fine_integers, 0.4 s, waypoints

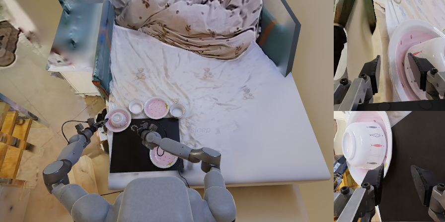R 540 194 75, 49 54 -69, -24 -67 -70, 38. L 624 411 41, 72 -37 -59, 0 -85 53, 37. Camera 60 -20 1367, 43 -3 -90, -4 -100 1
53987,19355,7496,-23200,5394,-4944,3769,62443,41111,4104,24006,2887,10151,3657

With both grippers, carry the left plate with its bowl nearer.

53951,19425,7515,-23189,5357,-4822,3646,63298,40753,3446,24189,2820,10041,3610
